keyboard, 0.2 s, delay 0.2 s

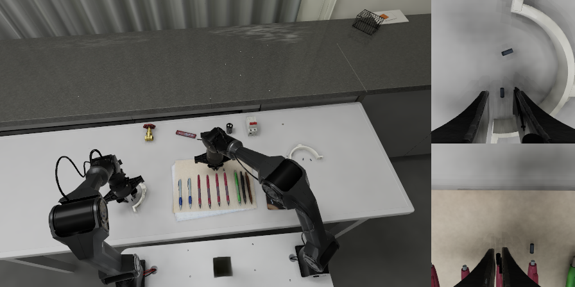R -21 907 449, 0 100 1, 100 0 8, 3. L -332 912 335, 0 100 0, 82 0 57, 21. Camera 942, -2 85 52, 100 2 0

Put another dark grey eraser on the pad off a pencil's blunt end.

R> f1 s1 x3 L> f3
